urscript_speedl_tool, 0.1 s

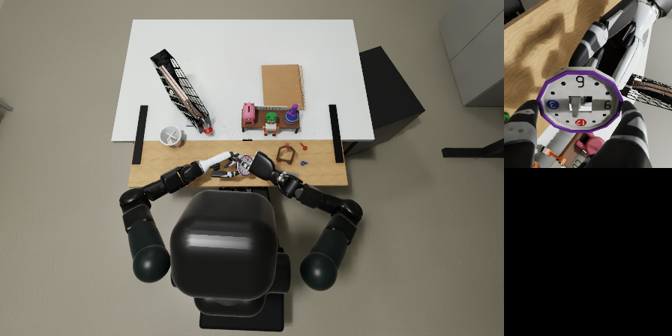R -16 975 353, -58 62 53, -60 -76 23, 76, tips 13 15 207, 18 108 203, -3 55 138, -25 64 135, -47 75 136. L -30 1007 350, 93 -8 -36, 36 1 93, 37, tips 7 46 189, 16 136 186, 25 88 133, 47 96 126, 69 107 120. Camera 1120, 1 95 32, 100 -1 0

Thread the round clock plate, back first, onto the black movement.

speedl(in_tool([0.016, -0.012, -0.004, 0.15, 0.04, 0.44]), a=5) # right
rq_move(173) # right
set_thumb([0.000, 0.000, 0.000]) # right
set_index([0.000, 0.000, 0.000]) # right
set_middle([0.000, 0.000, 0.000]) # right
set_ring([0.000, 0.000, 0.000]) # right
set_little([0.000, 0.000, 0.000]) # right
speedl(in_tool([-0.002, -0.005, 0.008, 0.00, 0.00, 0.00]), a=5) # left
rq_move(255) # left
set_thumb([0.000, 0.000, 0.000]) # left
set_index([0.000, 0.000, 0.000]) # left
set_middle([0.000, 0.000, 0.000]) # left
set_ring([0.000, 0.000, 0.000]) # left
set_little([0.000, 0.000, 0.000]) # left
